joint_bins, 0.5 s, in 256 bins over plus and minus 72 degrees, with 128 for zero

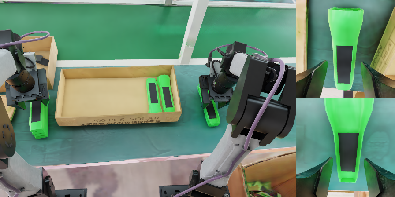R joints -20 101 63 -38 -6 -21, 310 -316 43, 26 1 -97, 4 -100 0, 57. L joints 14 89 58 -41 1 3, 291 283 78, 30 7 -95, 20 -98 -1, 60. Camera -124 3 718, 56 -11 -82, -6 -99 9

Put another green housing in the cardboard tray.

128 128 128 128 128 128 171 128 129 128 128 128 128 176
